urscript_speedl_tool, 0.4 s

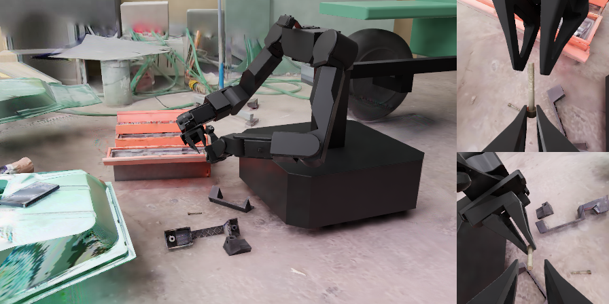R -106 654 1826, 43 47 -77, -87 44 -22, 29. L -75 684 1787, -47 63 62, 78 -4 63, 10. Camera 925, 0 34 94, 100 0 0

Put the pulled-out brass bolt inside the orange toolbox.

speedl(in_tool([0.000, 0.001, 0.012, 0.00, 0.00, 0.00]), a=5) # right
rq_move(179) # right
speedl(in_tool([0.000, 0.000, 0.000, 0.00, 0.00, 0.00]), a=5) # left
rq_move(255) # left
